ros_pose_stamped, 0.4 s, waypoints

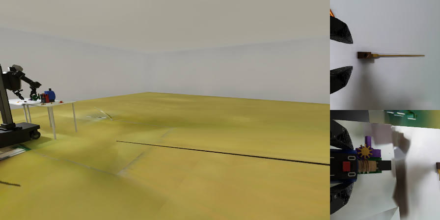R 325 82 114, 7 49 -87, 99 -10 2, 62. L 338 522 43, 47 4 -88, 8 -100 0, 46. Camera -1644 -3842 562, 90 38 -21, 39 -92 0
right_pose: {position: {x: 0.3250, y: 0.0819, z: 0.1143}, orientation: {x: -0.716, y: -0.650, z: -0.195, w: 0.165}}
right_gripper: {position: 0.0620}
left_pose: {position: {x: 0.3382, y: 0.5220, z: 0.0429}, orientation: {x: -0.969, y: -0.038, z: -0.244, w: 0.009}}
left_gripper: {position: 0.0459}

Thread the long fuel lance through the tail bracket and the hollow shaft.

right_pose: {position: {x: 0.3251, y: 0.0818, z: 0.1143}, orientation: {x: -0.716, y: -0.650, z: -0.196, w: 0.165}}
right_gripper: {position: 0.0213}
left_pose: {position: {x: 0.3631, y: 0.5237, z: 0.0024}, orientation: {x: -0.969, y: -0.037, z: -0.245, w: 0.009}}
left_gripper: {position: 0.0465}
